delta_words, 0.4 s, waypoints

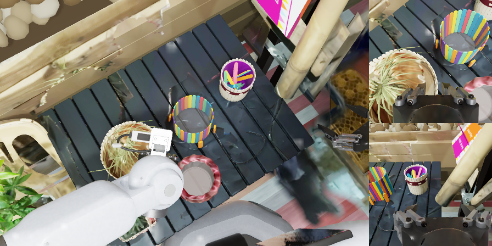R 363 835 259, -47 60 65, 82 3 57, 90. L -66 915 177, -4 94 35, 99 9 -14, 33. Camera 1036, 0 96 28, 100 0 0

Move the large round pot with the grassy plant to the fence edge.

L down 3 away 3 tipaway 0 close 33
